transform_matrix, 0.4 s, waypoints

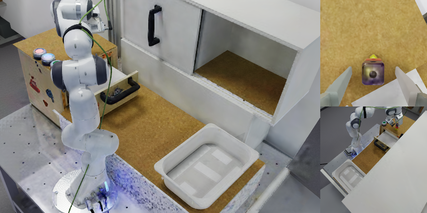R 468 -346 324, 22 -13 -97, -50 -87 0, 79. Camera -920 620 1294, 49 -58 -65, -73 -68 5
matrix: 0.839 -0.495 0.224 0.468 -0.478 -0.869 -0.131 -0.346 0.259 0.003 -0.966 0.324; gripper: 0.079

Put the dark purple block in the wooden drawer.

matrix: 0.840 -0.495 0.224 0.468 -0.477 -0.869 -0.131 -0.347 0.260 0.003 -0.966 0.324; gripper: 0.060
